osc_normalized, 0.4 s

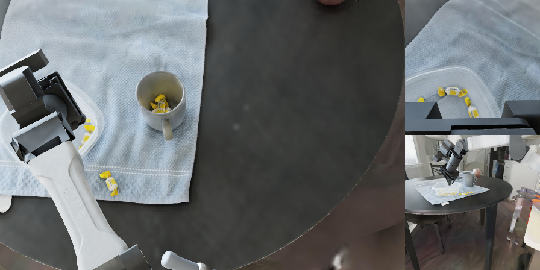R 617 120 58, 68 -9 -73, 14 -96 24, 25. Camera 162 -10 1003, 35 -9 -93, -26 -97 0

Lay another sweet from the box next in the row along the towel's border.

[0.034, -0.019, -0.087, 0.004, 0.000, 0.011, 0.30]
